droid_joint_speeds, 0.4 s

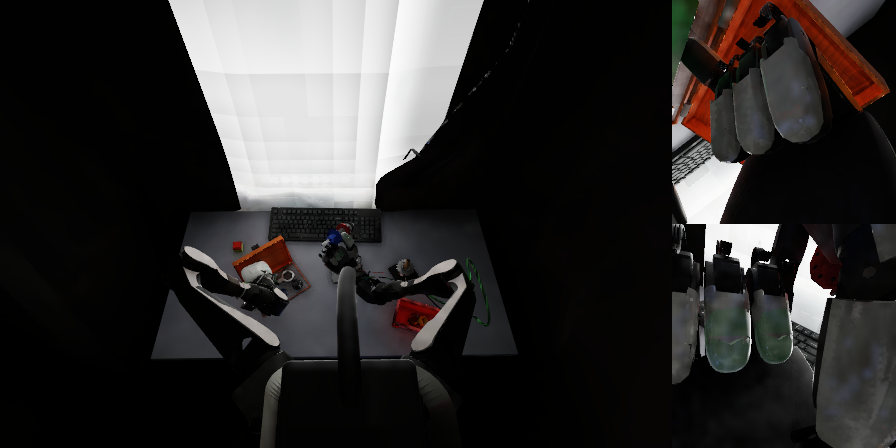R joints -54 -91 76 5 59 104, 423 21 219, 72 -5 69, -39 -86 33, 21, tips 38 93 75, 40 49 83, 18 74 8, 34 71 -5, 48 69 -18. L joints 59 -62 36 87 91 -79, 315 273 18, 25 -32 -91, 78 62 0, 17, tips 30 -90 87, 32 -50 93, 16 -73 20, 28 -76 2, 48 -71 -4. Camera -169 15 1170, 55 1 -83, 2 -100 0

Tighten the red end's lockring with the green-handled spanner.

[-0.02, -0.06, -0.20, 0.25, 0.10, 0.33, 0.96, 0.000, 0.000, 0.000, 0.000, 0.000, 0.000, 0.000, 0.000, 0.000, 0.000, 0.000, 0.000, 0.000, 0.000, 0.000, 0.00, 0.00, 0.00, 0.00, 0.00, 0.00, 1.00, 0.000, 0.000, 0.000, 0.000, 0.000, 0.000, 0.000, 0.000, 0.000, 0.000, 0.000, 0.000, 0.000, 0.000, 0.000]
